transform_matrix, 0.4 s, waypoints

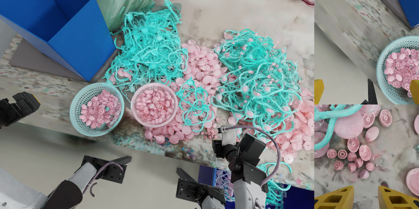R 238 -265 72, 44 7 -90, 29 -96 7, 25. L 160 450 310, 33 32 -89, 72 -69 1, 94. Camera 151 3 752, 27 6 -96, 22 -98 0
right matrix: 0.852 0.286 0.438 0.238 0.285 -0.956 0.068 -0.265 0.438 0.067 -0.896 0.072; gripper: 0.025
left matrix: 0.611 0.720 0.330 0.160 0.643 -0.694 0.324 0.450 0.462 0.014 -0.887 0.310; gripper: 0.094

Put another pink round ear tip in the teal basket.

right matrix: 0.870 0.278 0.408 0.234 0.269 -0.960 0.080 -0.267 0.414 0.040 -0.909 0.032; gripper: 0.024
left matrix: 0.611 0.719 0.331 0.160 0.641 -0.695 0.325 0.450 0.464 0.014 -0.886 0.310
